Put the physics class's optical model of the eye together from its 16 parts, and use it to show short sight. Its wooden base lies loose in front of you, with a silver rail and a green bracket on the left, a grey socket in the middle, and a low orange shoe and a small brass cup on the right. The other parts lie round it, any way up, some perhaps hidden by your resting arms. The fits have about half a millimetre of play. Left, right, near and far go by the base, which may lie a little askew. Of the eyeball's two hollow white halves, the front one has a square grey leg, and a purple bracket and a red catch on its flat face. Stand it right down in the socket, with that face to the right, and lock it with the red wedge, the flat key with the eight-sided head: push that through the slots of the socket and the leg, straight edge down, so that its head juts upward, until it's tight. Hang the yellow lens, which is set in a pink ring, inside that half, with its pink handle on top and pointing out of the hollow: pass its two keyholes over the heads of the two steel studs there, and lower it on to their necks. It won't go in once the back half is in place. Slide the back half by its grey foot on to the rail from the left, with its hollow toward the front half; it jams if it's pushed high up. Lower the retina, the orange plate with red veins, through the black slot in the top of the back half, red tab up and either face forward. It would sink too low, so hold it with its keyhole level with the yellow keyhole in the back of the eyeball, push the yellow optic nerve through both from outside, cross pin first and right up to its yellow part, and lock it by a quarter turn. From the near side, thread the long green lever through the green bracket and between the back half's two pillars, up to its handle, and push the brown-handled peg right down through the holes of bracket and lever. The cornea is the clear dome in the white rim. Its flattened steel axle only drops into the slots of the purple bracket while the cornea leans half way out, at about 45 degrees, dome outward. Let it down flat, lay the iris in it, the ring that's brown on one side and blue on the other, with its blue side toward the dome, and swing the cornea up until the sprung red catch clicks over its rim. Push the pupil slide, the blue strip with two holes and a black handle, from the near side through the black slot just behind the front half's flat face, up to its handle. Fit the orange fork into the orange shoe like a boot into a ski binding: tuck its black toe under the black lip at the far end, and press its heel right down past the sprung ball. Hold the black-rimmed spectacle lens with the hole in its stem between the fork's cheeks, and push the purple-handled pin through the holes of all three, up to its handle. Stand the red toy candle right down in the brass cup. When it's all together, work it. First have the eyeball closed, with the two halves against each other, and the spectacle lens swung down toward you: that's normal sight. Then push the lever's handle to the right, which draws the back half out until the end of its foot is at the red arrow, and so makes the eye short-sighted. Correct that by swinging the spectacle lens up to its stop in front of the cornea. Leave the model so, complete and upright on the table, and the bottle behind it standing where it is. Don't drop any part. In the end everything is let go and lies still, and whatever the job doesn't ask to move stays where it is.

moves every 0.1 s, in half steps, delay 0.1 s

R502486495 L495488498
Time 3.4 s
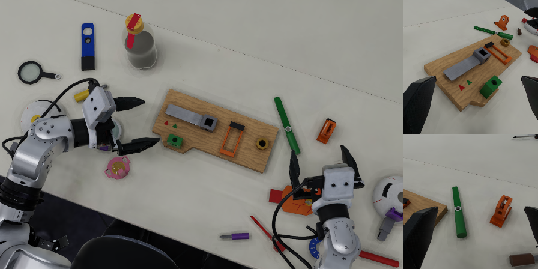C575 R548718300490527596600502510082e535705214 L474716312591532526535471411082e417704259

R505474490 L490474495
R515450476502494499500 L471454497504498501500
R522432465503490503500 L456442501508496499500
R533414450505482502500 L432434511515492499500
R539404442508474504500 L416430521521490499500
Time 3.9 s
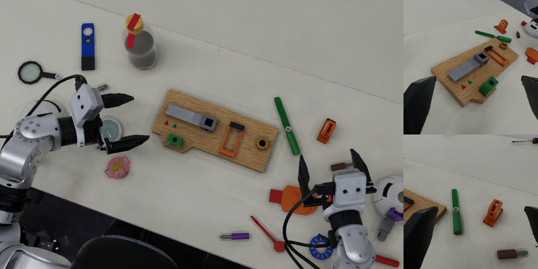C575 R552708294485528595599501515082e539701211 L468708313591531529537474411082e414701258

R547398435510470503500 L404426529525488500500
R550396432510470505500 L399424533527488499500
R542414445510476505500 L409432530523488500500
R533434461510484505500 L423444523521490499500
R522454473508490506500 L440456517517492500500
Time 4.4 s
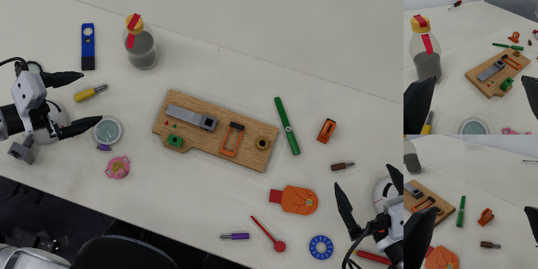C575 R561690282464524590593501536082e548691207 L448694318588525541544490411082e408695257

R518462479507492502500 L450466515513492502500
R514470486504496501500 L466478512510494503500
R510480492 L472482510507494502500
R506486498 L473484507505496502500
R504488499 L473482507505496502500
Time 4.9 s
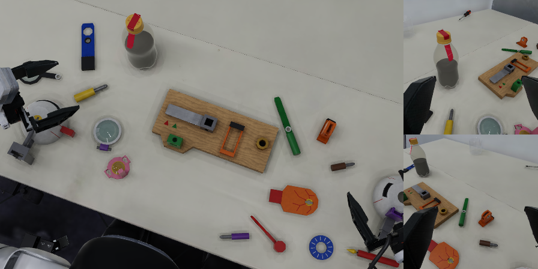C575 R562688280462523590592501539082e549688207 L442690320586523545547495412082e406693257

R504488499 L477484506505496502500
R504488499 L479486507504496501500
R504492499 L479486507505496502500
R502496499 L479486507505496502500
L483484506507498502500
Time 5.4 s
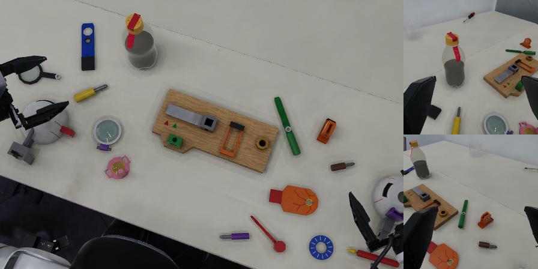C575 R563686280462521590592501539082e549688207 L438688321586522547548497413082e406692257

L487488505
L491490503
L494494502
L496494501
L496494501
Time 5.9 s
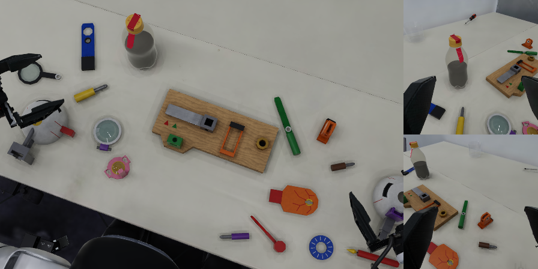C575 R563686280462521590592501539082e549688207 L437687322586521547549498413082e406691257

L496494501
L496494501
L498496501
hold
hold
hold
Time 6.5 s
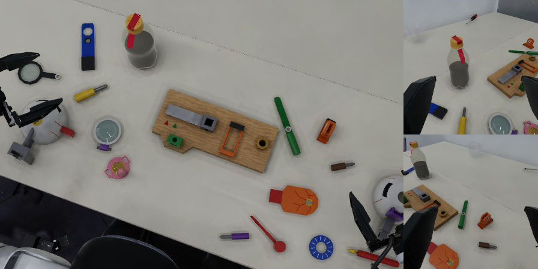C575 R562686280462521590592501539082e550688207 L437687322585521548549499413082e405691257

R499504504501494491500
R499510509500488483500
R499518515499482473500
R500528517497480467500
R498530518497478463500
R498532518497476461500
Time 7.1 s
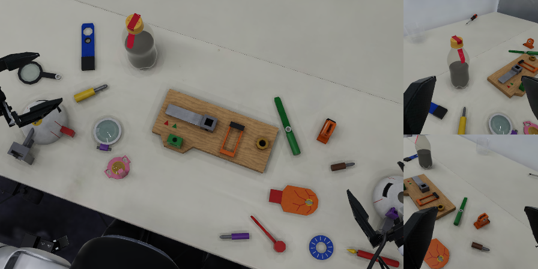C575 R561688283454529584584482552082e552686211 L437687322585521548549499413082e405691257

R498532518496476459500
R498532518494476460500
R497532516494476460500e512478523
R497532516494476460500e512476523
R495532517497474461500
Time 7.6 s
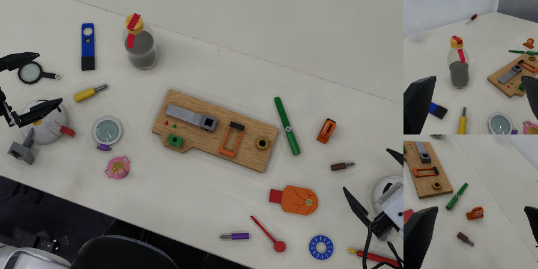C575 R560693286450543575566463565082e554684217 L437687322585521548549499413082e405691257

R494530519497474463500
R498532518497476461492
R497534516494476460492
R497534516494476460488e506480528
R497532516495474461492e506478528
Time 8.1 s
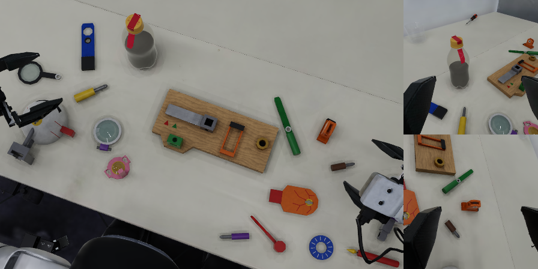C575 R559698291452560564537447576070e555681224 L437687322585521548549499413082e405691257

R497532516495474461487
R496532518497474463491
R498532518497476461487
R498532518497476461491
R498528518496474459488
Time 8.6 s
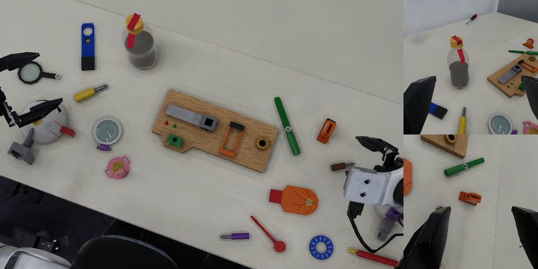C575 R559702294458571556510442581052e556678230 L437687322585521548549499413082e405691257

R498528518496474459492e499482528
R498528518496474459487e499482526
R499530515494474460491
R497530516497474461494
R498528518497474461500
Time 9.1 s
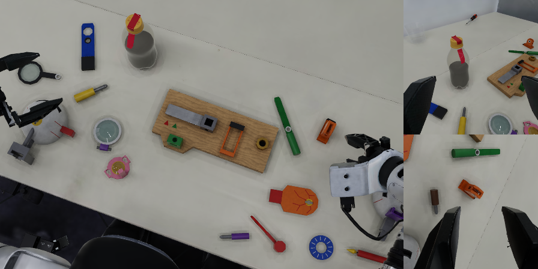C575 R558707298471582548478445580037e555676235 L437687322585521548549499413082e405691257

R498526518497474461500
R497522520497474461500
R498524520497474461500
R497524522498474458500
R495522523498472458500
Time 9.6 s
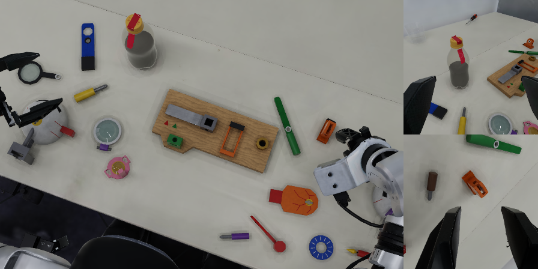C575 R557713302488590543447458574036e554676240 L437687322585521548549499413082e405691257

R497520522498472458500
R497518522498472458500
R497518522498474458500
R497518522498472458500
R498514524501474460500
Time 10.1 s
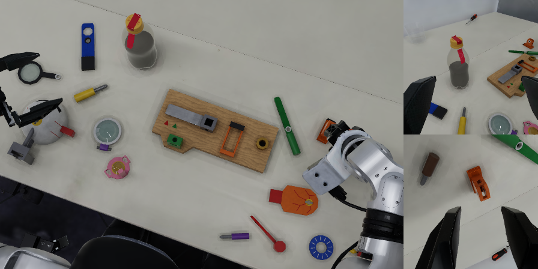C575 R557718306505591541425477561036e552676244 L437687322585521548549499413082e405691257

R500508517500482470500
R498506518500484475500
R498504518500484477500
R497506520501482474500
R499502515502486480500
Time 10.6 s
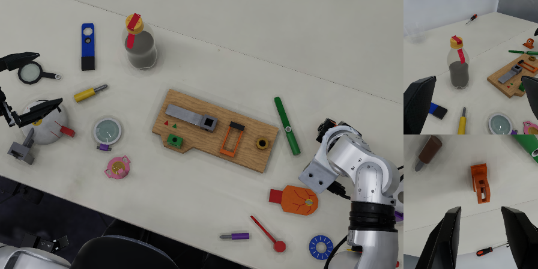C575 R556721308516590541415491552036e551677246 L437687322585521548549499413082e405691257

R498502518502486480500
R498502520500486477500
R496500518502488480500
R498496513502494489500
R500492511502496495500
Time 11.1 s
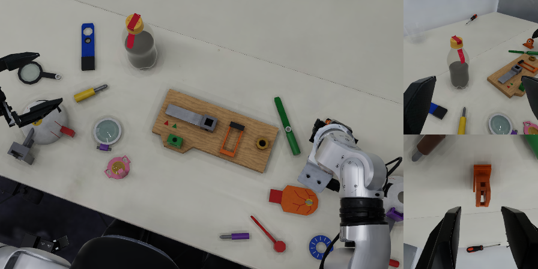C575 R556722309521588542412499547036e550677247 L437687322585521548549499413082e405691257

R499492509
R498492507
R500492506
R500496506
R499496504
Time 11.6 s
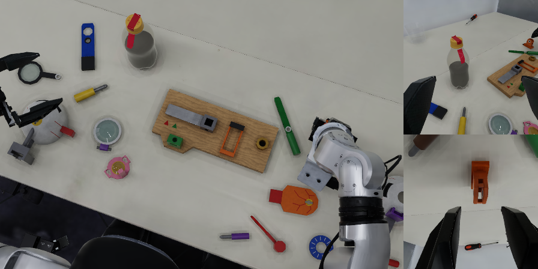C575 R556721310522588543411500546036e550677248 L437687322585521548549499413082e405691257

hold
hold
hold
R503516509502502499500
R505528515502504499500
R510528516504506499500
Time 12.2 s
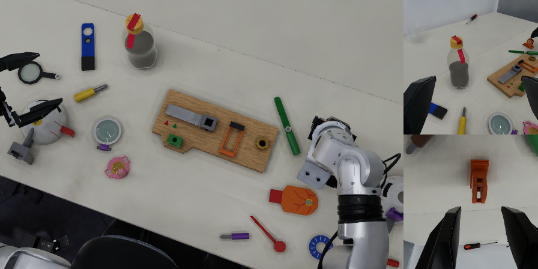C575 R556723312522588543411500546036e549678248 L437687322585521548549499413082e405691257

R512524511501506497500
R510520509
R508522506
R509518507
R506516506502502499500
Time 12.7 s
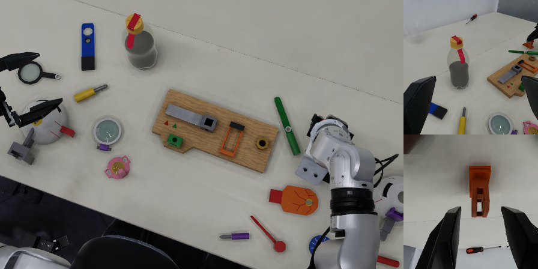C575 R557728313523587543412500548036e547679251 L437687322585521548549499413082e405691257

R506514506
R506514504
R505516502
R504510501499502498489
R504504501499502498489
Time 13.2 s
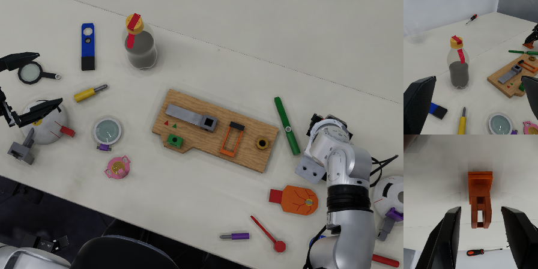C575 R558731314524587543412500548029e546680252 L437687322585521548549499413082e405691257

R503500501501500497493
hold
hold
hold
R502502499500500500475
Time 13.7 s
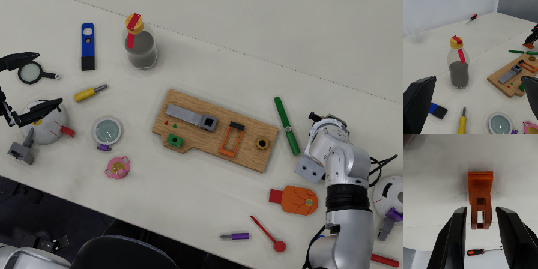C575 R558731315524587544412500548026e546680252 L437687322585521548549499413082e405691257

R501502497500500500475
R501502497500500500486
R501502497500500500486
R501502497498500501486
hold
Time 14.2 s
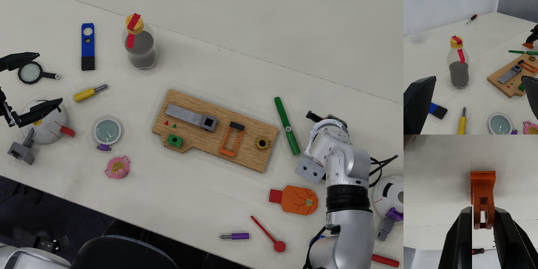C575 R558731315524587544412500548015e546680252 L437687322585521548549499413082e405691257

hold
hold
hold
R500488500
R498472501
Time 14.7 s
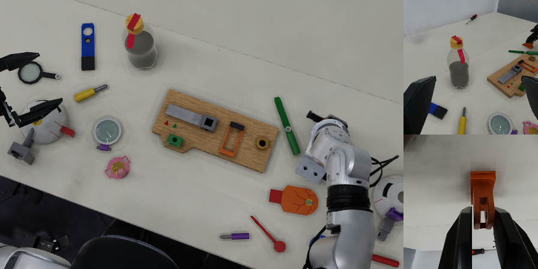C575 R558731314525587542412501548015e546679252 L437687322585521548549499413082e405691257

R485454499
R465440504502498506490
R436444504499494509490
R421454498493492511490
R415460498493492511490
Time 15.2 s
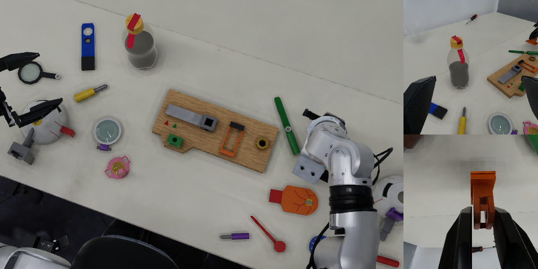C575 R552723312524589539412503547015e546678252 L437687322585521548549499413082e405691257

R410464498493492511490
R409468496493492511490
R409470496493492511490
R411480495493492511490
R409492494493492511490
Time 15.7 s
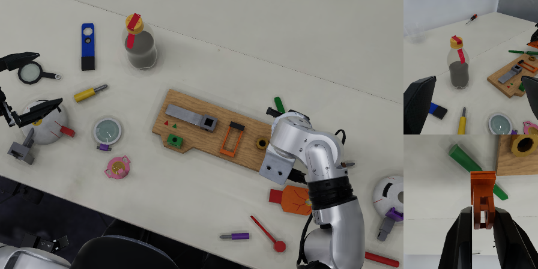C575 R534718310517593533409503541015e543679255 L437687322585521548549499413082e405691257

R412500491491494510490
R441498495494496508490e494484513
R450500496496496508490e498478511
R454504495496498506490
R440512491493496509490
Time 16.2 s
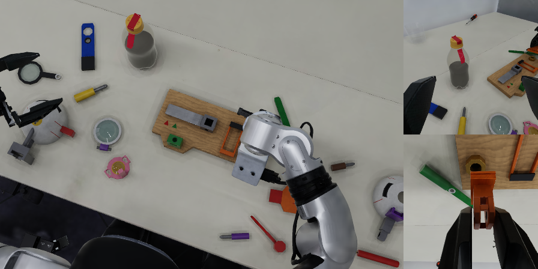C575 R522720309514595528408502538015e540678258 L437687322585521548549499413082e405691257

R452504496496496508490
R463500498498498505490e493482511
R468498499e498476511
R474500499498498505490
R477506495496498506490
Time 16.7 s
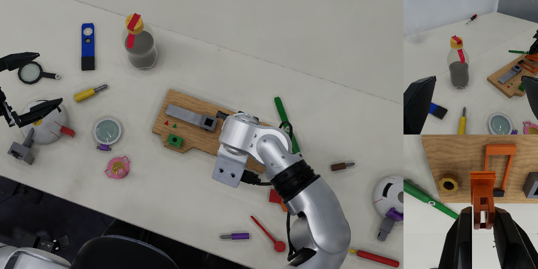C575 R515721308512596525407502536015e538677260 L437687322585521548549499413082e405691257

R480504498498500505490
R477504500
R477504502500500506490e496486508
R481504500e498482507
R487502500
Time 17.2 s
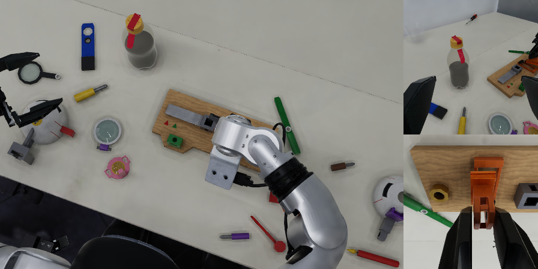C575 R513723307511596524406501535015e537676261 L437687322585521548549499413082e405691257

R487500500
R492494503
R492492503
R492492503
R492494503
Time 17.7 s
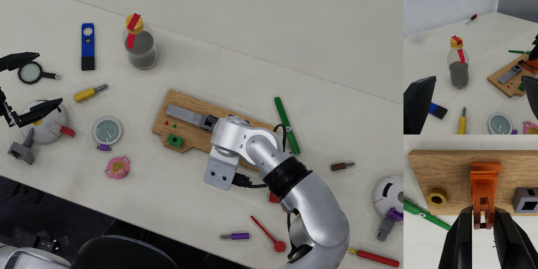C575 R512723307510597524406501535015e537675261 L437687322585521548549499413082e405691257

R495494504
R497496503
R496498501
hold
hold
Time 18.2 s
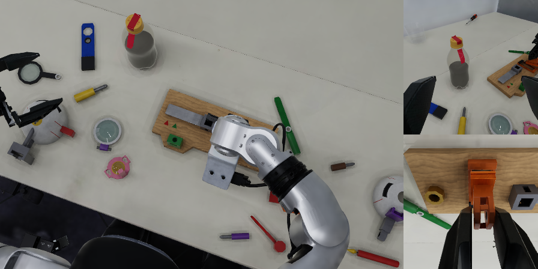C575 R511723308509597524407499535015e537675262 L437687322585521548549499413082e405691257

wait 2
R502502499499504498490
R503502501501508497490
R503504501501512496490
R504504501502512495490
R504504501501508496490e501492502
R506504500e503490501
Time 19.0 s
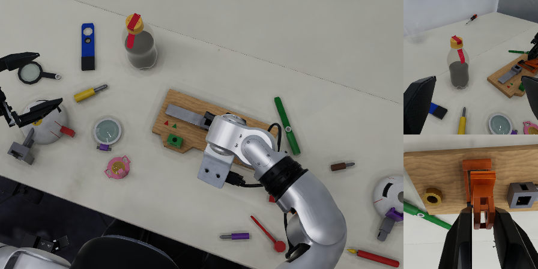C575 R511723308511596525409500541015e537675262 L437687322585521548549499413082e405691257

R506504498
R503506497
R504502499
R504502499
hold
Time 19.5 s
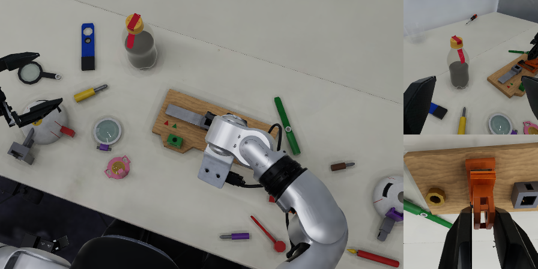C575 R512723308513596524409502542015e537674262 L437687322585521548549499413082e405691257

hold
hold
hold
R498498501501496502490
R496498501501492504490
R496498501502490506490
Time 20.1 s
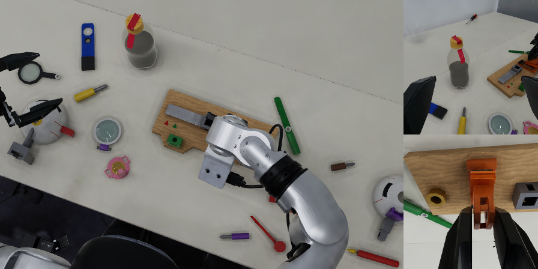C575 R512723308512596525409501541015e537674262 L437687322585521548549499413082e405691257

R496500499502488506490
R496500501501492504490
hold
hold
hold
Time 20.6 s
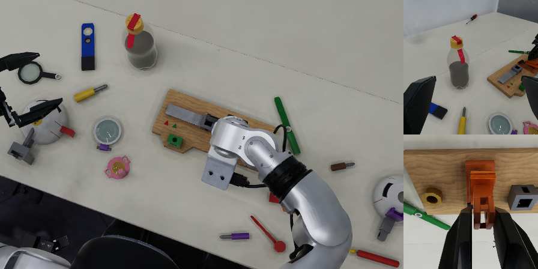C575 R511723308508596526407498536015e538674262 L437687322585521548549499413082e405691257

hold
R500502500
R503502501503500501490
R503504501
R502504499
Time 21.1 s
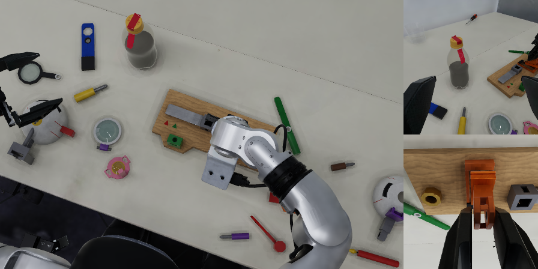C575 R511723308508596526407498536015e538674261 L437687322585521548549499413082e405691257

R501508497
R501510497
R502514499
R502514499
R502512499
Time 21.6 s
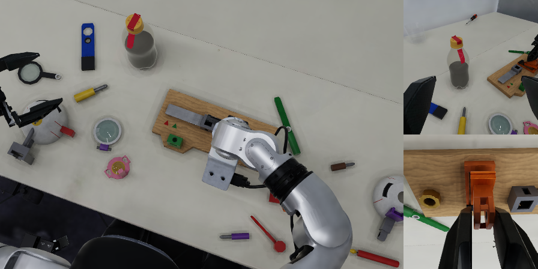C575 R511725308507596527407497535015e538675261 L437687322585521548549499413082e405691257

R503510497
R503508497
R503506497
R503506497
R503506497
R501504497
R501504497
R501504497
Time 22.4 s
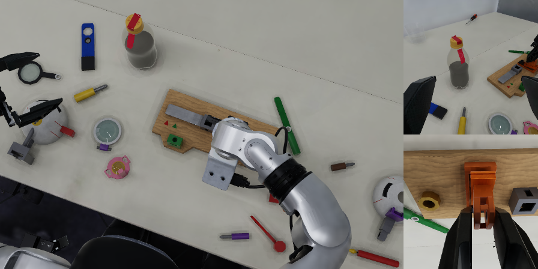C575 R511726308508596527407497536015e538675261 L437687322585521548549499413082e405691257

hold
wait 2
R501498504
R503498509
R505498513
R504496518
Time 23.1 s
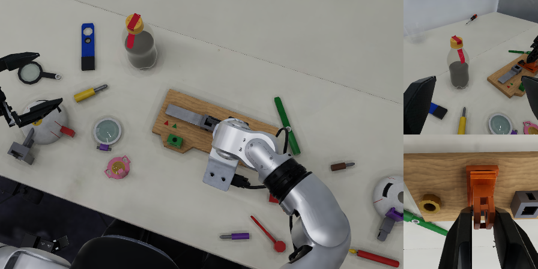C575 R512726308507596526407497536015e538675261 L437687322585521548549499413082e405691257

R505496513
R505496513499498498490
R505496513
R504498511
R502498506
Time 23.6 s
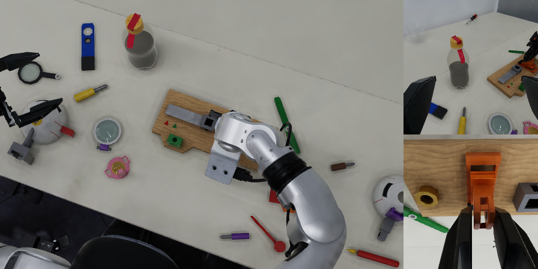C575 R512726311508596525406498535015e536674263 L437687322585521548549499413082e405691257

R500500500
R500500500500500500490
R502498499
hold
hold
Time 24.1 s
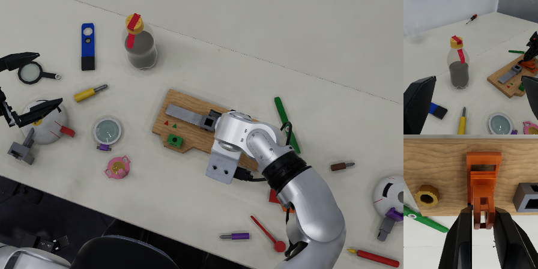C575 R512726311508596525406498535015e536674262 L437687322585521548549499413082e405691257

R502500499506500498490
R501500497509500495490
R499502498516500492490
R497502497518500491490
R497502497521500493490
R499502496521500493490
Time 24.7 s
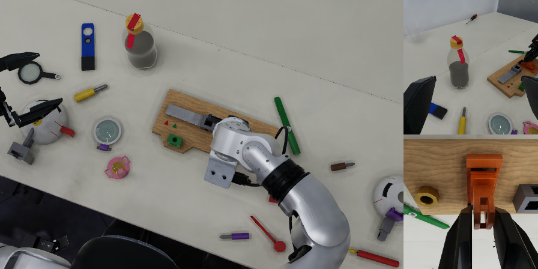C575 R512727310512593536406498534015e538677260 L437687322585521548549499413082e405691257

R499502496521500493490
R499504496520500491490
R499504496518500491490
R499506496514498493490
R499506498508498497490
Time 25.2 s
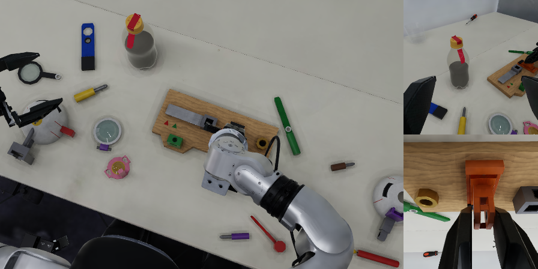C575 R512727310516587547406499535015e540679258 L437687322585521548549499413082e405691257

R499504498
R501506497
R501506497
R501506497
R501506497
R501506497
R501506497
R501506497500500500514
R501506497500500500513
R501504497500500500511
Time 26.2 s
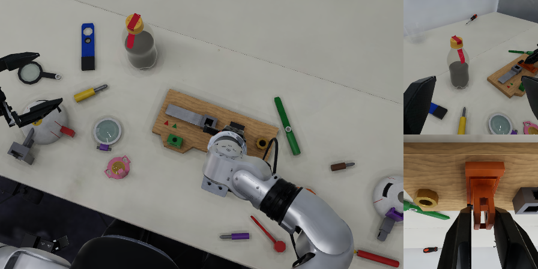C575 R512728309516586548406499534026e540680258 L437687322585521548549499413082e405691257

hold
hold
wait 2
R500484500
R500470500
R504454492
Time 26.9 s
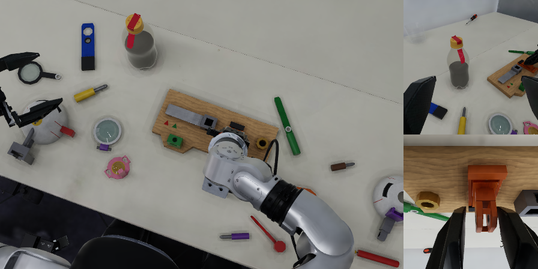C575 R513726309517586549406499534027e541679257 L437687322585521548549499413082e405691257

R505448483
R520462461494502502500
R533478442492502503500
R531490438493502505500
R531494436494502506500e540474452
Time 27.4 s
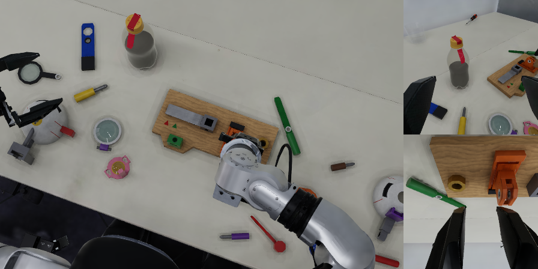C575 R520720301519587546407501537027e548675251 L437687322585521548549499413082e405691257

R530496434494502506500e536468447
R537502425491502505500
R514506449491498505500
R522506454491500505506
R534504452492500507506
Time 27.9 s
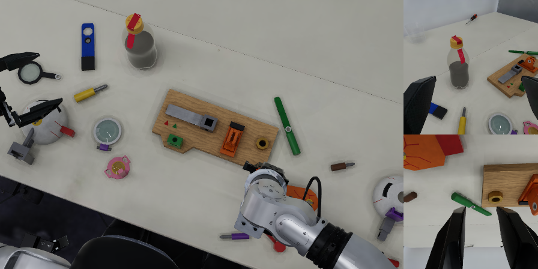C575 R526719290517589543408499538029e555668238 L437687322585521548549499413082e405691257

R555504438491504505500
R552502443489500506500
R552502450490500508500
R559504450488502508500
R539506465491502505500
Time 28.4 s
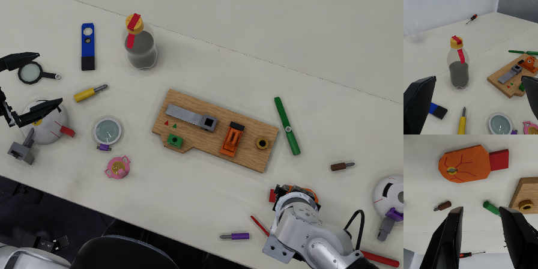C575 R541718278517591537409500541032e557660225 L437687322585521548549499413082e405691257

R539506467491502505500
R549506464491504505500
R575506453489508504500
R577510460489506504500
R583516464487506505500
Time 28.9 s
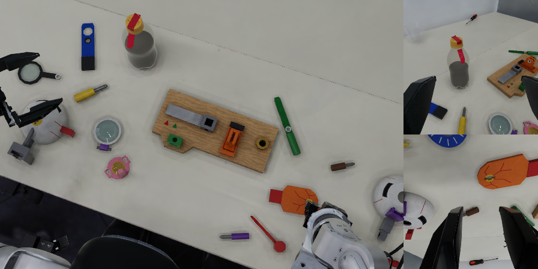C575 R552718271514593533410499543032e556655218 L437687322585521548549499413082e405691257

R584518468487506505500
R588520473486508503500
R584520479488508502500
R574520482490508501500
R565514486492506501500
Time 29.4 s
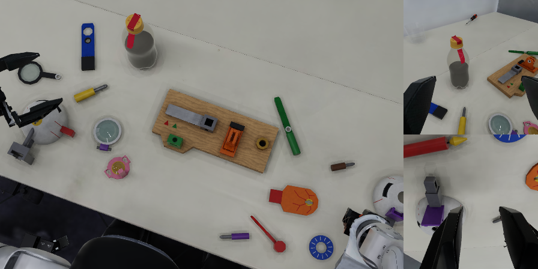C575 R568722268512596526411499545032e556655219 L437687322585521548549499413082e405691257

R545508489494506500500
R538506489494506500500
R534506488496506499500
R533506491496504501500
R530506489496504499500
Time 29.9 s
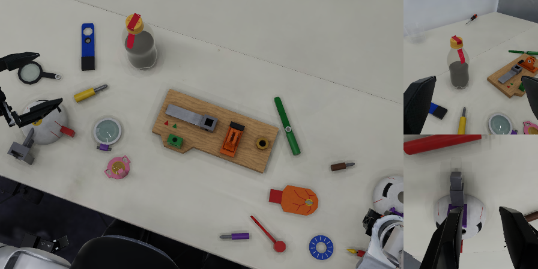C575 R575723267512596524411499546032e557658221 L437687322585521548549499413082e405691257

R528506490496504499500
R526504491496506499500
R525504491496506499500
R524504489496506501500
R518504490
